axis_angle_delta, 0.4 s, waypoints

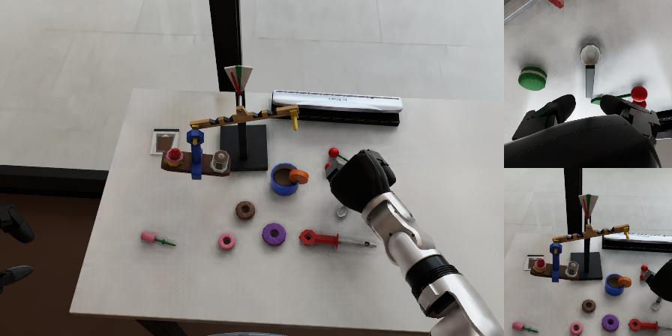R 372 -193 24, 50 -35 -79, 58 81 0, 29, tips -13 60 125, -14 98 123, -48 37 56. L 203 320 125, 15 -55 -82, 99 14 8, 33, tips 23 65 122, 26 106 128, 51 42 48. Camera 0 -6 709, 50 1 -86, 1 -100 -1

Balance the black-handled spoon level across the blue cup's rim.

right position: 0.3 -0.1 -0.6; rotation: -0.95 0.01 0.32 0.4; gripper: 2.6; thumb: 0.0 -0.1 0.0; index: 0.0 0.1 0.0
left position: 0.0 0.0 0.0; gripper: 3.0; thumb: 0.0 0.0 0.0; index: 0.0 0.0 0.0; middle: 0.0 0.0 0.0
